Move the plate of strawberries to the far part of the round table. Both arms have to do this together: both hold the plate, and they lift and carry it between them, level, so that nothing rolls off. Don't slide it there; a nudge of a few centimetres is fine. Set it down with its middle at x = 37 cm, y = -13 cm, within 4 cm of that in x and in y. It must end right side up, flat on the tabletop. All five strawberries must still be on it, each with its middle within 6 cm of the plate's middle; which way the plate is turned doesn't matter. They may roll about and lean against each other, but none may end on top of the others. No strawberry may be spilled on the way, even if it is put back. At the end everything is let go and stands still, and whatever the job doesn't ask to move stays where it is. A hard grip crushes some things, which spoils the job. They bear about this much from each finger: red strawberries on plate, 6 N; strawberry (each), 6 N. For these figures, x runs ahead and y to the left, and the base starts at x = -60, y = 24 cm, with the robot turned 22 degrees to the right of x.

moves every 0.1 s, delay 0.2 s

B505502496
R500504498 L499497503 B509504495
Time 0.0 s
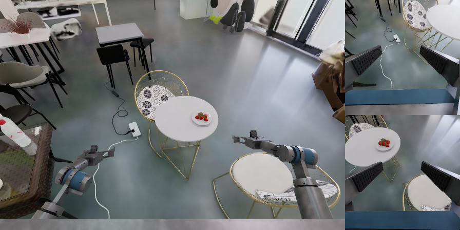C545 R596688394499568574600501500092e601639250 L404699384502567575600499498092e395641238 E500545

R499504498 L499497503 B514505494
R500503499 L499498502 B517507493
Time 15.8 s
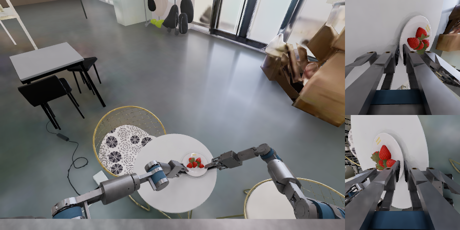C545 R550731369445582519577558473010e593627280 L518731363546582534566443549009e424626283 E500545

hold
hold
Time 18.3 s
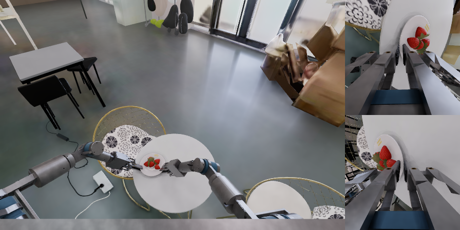C545 R482731365454581535565558451009e556626269 L450731369553583518578444527008e377621287 E500545

hold
hold
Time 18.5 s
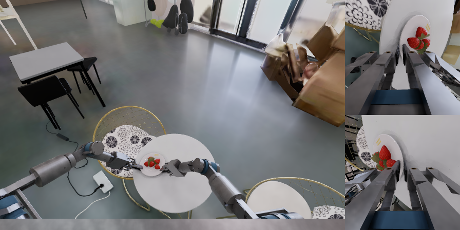C545 R482731365454581535566558452009e557625269 L450731369553583518578444527008e377621287 E500545

hold
R500500499499501500514 L500500501500500499514
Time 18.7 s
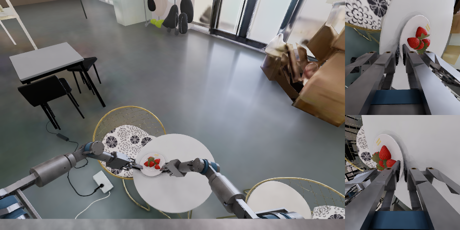C545 R482731365454581535566558452009e557625270 L450731369553583518578444527008e378621287 E500545

L500500500500500500505
R501500500500500500507 L500499500500500500507
hold
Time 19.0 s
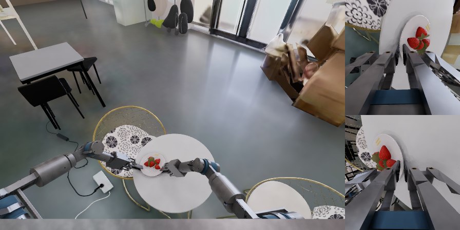C545 R482731365454582535565558451014e557625270 L451731369554582518578443527011e378621288 E500545

R502498498 L497498499500500500506
R504496496 L495496498500500500506
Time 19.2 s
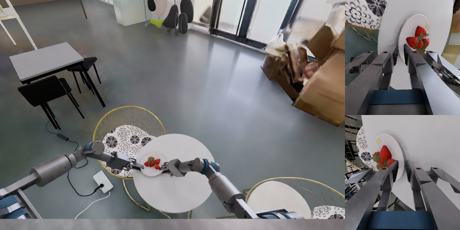C545 R482731365454582535565558451019e557625269 L451731369554582518578443527014e378621288 E500545

R507493494500500500507 L491492497500500500508
R510489493500500500507e512514484 L488488496500500500506
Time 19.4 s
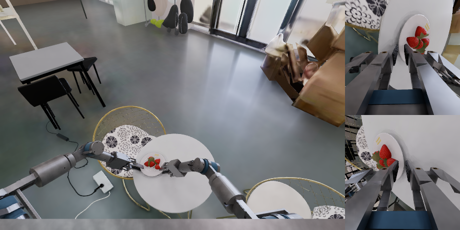C545 R482730364454582535565558451018e557626268 L451730369554582518578443527018e377621287 E500545

R512481491500500500521e515515481 L485481495500500500519
R513475490500500500517 L484475494500500500516
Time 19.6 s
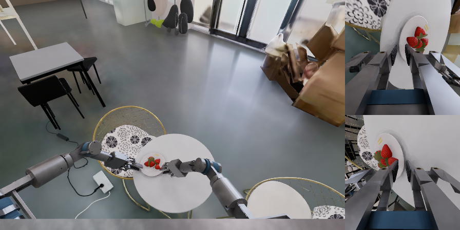C545 R483729364454581535565558451019e557627266 L450729368554582518577443527021e375621286 E500545

R511475491500500500527 L486474495500500500526
R510474491500500500519 L488473495500500500518
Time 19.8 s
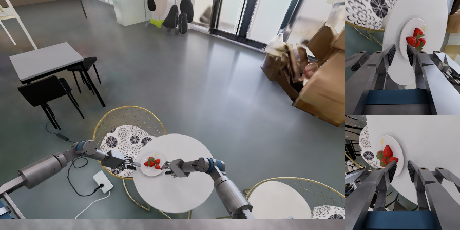C545 R486723361453581535565558451033e560631261 L446723367554582518577442527033e369620284 E500545

R507479494500500500516e512507494 L491479497500500501515
R504486496499500500507e513505500 L494486498500500501506
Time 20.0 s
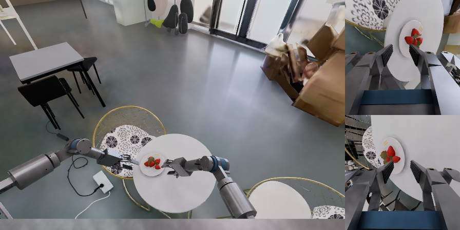C545 R488717360453581535565558451049e561633257 L443717366555582518577442527048e364618282 E500545

R502493500 L497493499
hold
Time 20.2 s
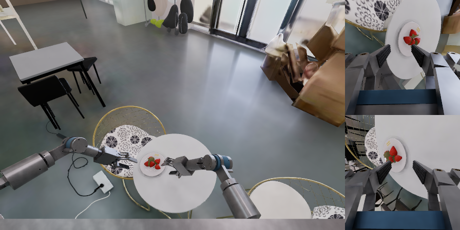C545 R489714358453581535565558451058e563634256 L442713366554582519577443527056e361617282 E500545

hold
hold
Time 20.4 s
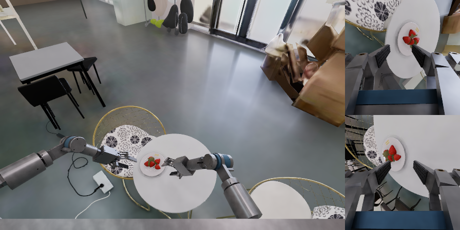C545 R490713357453582534565558451059e564634256 L441712366554582519577443527058e360616281 E500545

hold
hold
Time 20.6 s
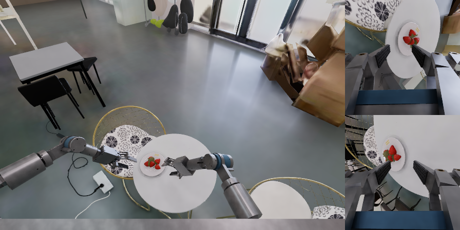C545 R490713357453582534565558451059e564634256 L441712366554582519578443527058e360616281 E500545

hold
hold
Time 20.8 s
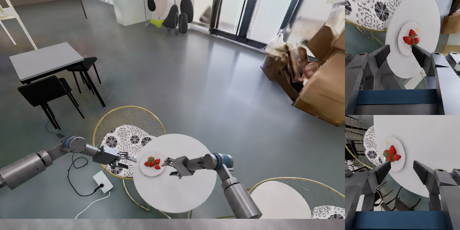C545 R490713357453582534565558451059e564634256 L441712366554582519578443527058e360616281 E500545

hold
hold
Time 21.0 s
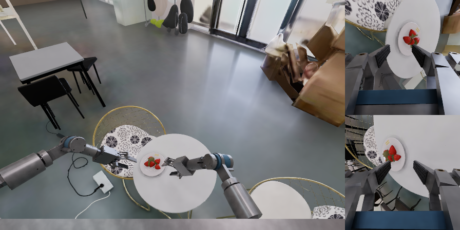C545 R490713357453582534565558451059e564634256 L441712366554582519578443527058e360616281 E500545

hold
hold
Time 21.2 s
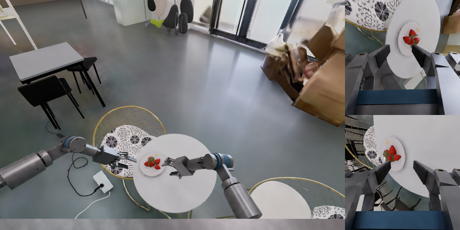C545 R490713357453582534565558450059e564634256 L441712366554582519578443527058e360616281 E500545

hold
hold
